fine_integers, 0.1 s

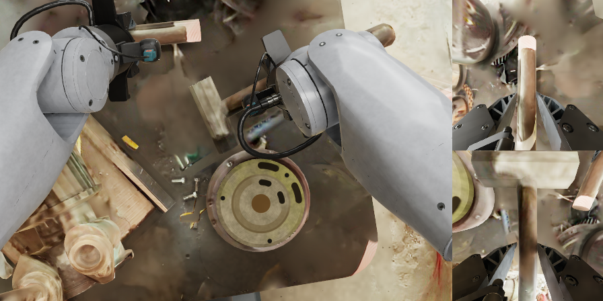R 508 -177 111, 15 9 -98, 95 27 17, 33. L 612 25 85, 34 -24 -91, -93 5 -36, 33. Camera 431 -73 866, -1 -2 -100, -16 -99 2
50771,-17682,11066,18423,24560,2508,3255,61198,2493,8483,-20082,22070,-6366,3269

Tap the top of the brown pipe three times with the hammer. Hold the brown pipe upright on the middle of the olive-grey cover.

50812,-18140,13174,18216,24490,3171,0,61418,2377,9748,-19573,22395,-6263,0
